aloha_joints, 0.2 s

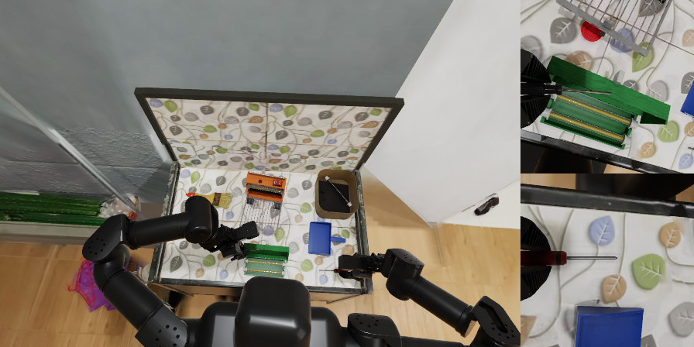R joints -35 -96 68 -134 -19 24 43, 250 -295 18, -1 34 -94, 100 2 0, 16. L joints -90 56 -87 -132 107 73 15, 283 105 115, 0 -32 -95, -95 -31 10, 13. Camera 51 26 1262, 44 2 -90, 5 -100 0
[-1.563, 0.982, -1.523, -2.312, 1.863, 1.280, 0.264, 0.14, -0.608, -1.675, 1.185, -2.338, -0.324, 0.412, 0.757, 0.17]

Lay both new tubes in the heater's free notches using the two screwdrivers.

[-1.563, 0.983, -1.523, -2.312, 1.863, 1.280, 0.264, 0.00, -0.640, -1.731, 1.152, -2.391, -0.367, 0.422, 0.788, 0.00]
